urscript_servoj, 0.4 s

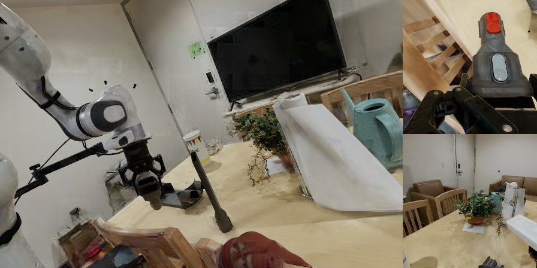R joints 42 6 -7 -145 9 145 138, 351 261 155, -12 2 -99, 92 -37 -12, 75. Camera 163 -553 433, 47 86 -22, 76 -52 -39
servoj([0.7385, 0.1086, -0.1223, -2.5291, 0.1613, 2.5326, 2.4055])
rq_move(38)

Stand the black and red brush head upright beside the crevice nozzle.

servoj([0.7519, 0.2937, -0.2003, -2.2062, -0.1149, 2.0517, 2.7036])
rq_move(154)
